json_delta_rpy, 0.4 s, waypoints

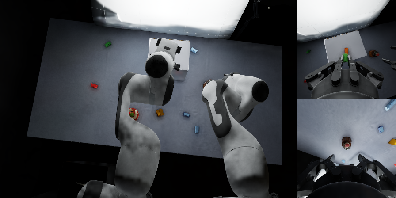R 738 -203 136, 35 24 -91, -57 82 0, 85. L 773 35 220, 40 -10 -91, -26 -97 0, 16. Camera 366 62 1308, 21 3 -98, 11 -99 0

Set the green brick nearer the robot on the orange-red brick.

{"right": {"position": {"x": 0.2, "y": 0.0, "z": -0.2}, "grip": 0.99}, "left": {"position": {"x": 21.2, "y": -8.5, "z": -4.5}, "rotation": {"roll": -0.6, "pitch": -0.3, "yaw": 0.5}, "grip": 0.00}}
